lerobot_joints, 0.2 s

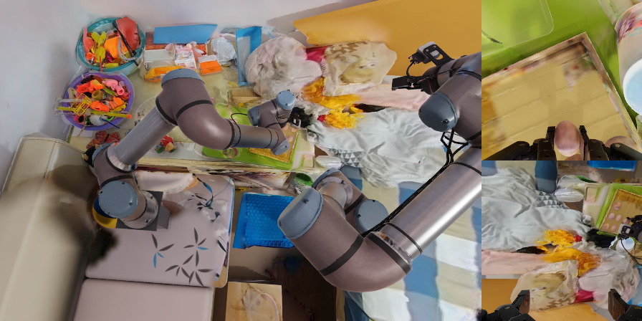R joints 46 -126 111 -94 -70 -42, 376 -474 598, 46 4 -89, -3 100 3, 88. L joints 28 -38 85 -137 -89 66, 452 -136 67, 1 0 -100, 79 -61 0, 29. Camera -154 8 1295, 34 2 -94, 7 -100 1
{"right_j1.pos": 45.6, "right_j2.pos": -125.5, "right_j3.pos": 111.1, "right_j4.pos": -93.6, "right_j5.pos": -70.1, "right_j6.pos": -42.1, "right_grip.pos": 100, "left_j1.pos": 28.3, "left_j2.pos": -37.6, "left_j3.pos": 84.7, "left_j4.pos": -137.2, "left_j5.pos": -89.4, "left_j6.pos": 66.4, "left_grip.pos": 33}

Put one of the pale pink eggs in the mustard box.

{"right_j1.pos": 45.6, "right_j2.pos": -125.5, "right_j3.pos": 111.1, "right_j4.pos": -93.6, "right_j5.pos": -70.1, "right_j6.pos": -42.1, "right_grip.pos": 100, "left_j1.pos": 28.3, "left_j2.pos": -37.1, "left_j3.pos": 84.9, "left_j4.pos": -137.9, "left_j5.pos": -89.4, "left_j6.pos": 66.5, "left_grip.pos": 0}
